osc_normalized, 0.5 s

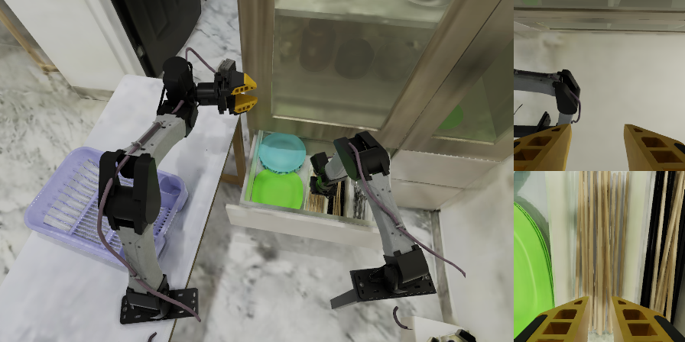R 406 -236 -278, 21 -5 -98, -25 -97 -1, 15. L 441 20 290, -9 -100 0, 3 0 100, 42. Camera -87 43 860, 47 -2 -88, -9 -100 -2

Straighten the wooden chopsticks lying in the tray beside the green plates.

[-0.002, -0.003, -0.003, 0.000, 0.000, 0.000, 0.70, 0.000, 0.000, 0.000, 0.000, 0.000, 0.000, 0.10]
